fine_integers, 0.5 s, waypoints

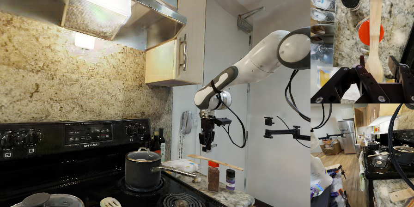R 483 -400 206, 0 -1 -100, 30 95 -1, 47. Camera 342 505 439, 46 -89 1, -89 -46 4
48272,-40004,20614,4787,30989,-183,4686

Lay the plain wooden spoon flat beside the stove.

48683,-40112,15724,4417,29698,-315,4793
